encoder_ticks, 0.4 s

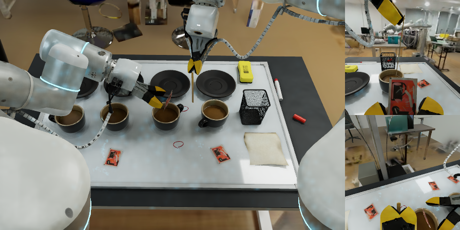R joints -113 40 -1 74 -33 -19 -36, 704 -44 248, -72 24 -65, 35 94 -4, 4. L joints 102 55 36 106 -9 41 42, 713 37 136, -18 -92 -35, -98 19 -1, 44. Camera 68 42 831, 64 -3 -77, -3 -100 1
766,2508,2032,2892,1676,1834,1640,4,3207,2674,2457,3259,1940,2512,2523,44

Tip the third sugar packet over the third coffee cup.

766,2508,2032,2892,1676,1834,1640,0,3244,2671,2429,3278,2041,2529,2638,38
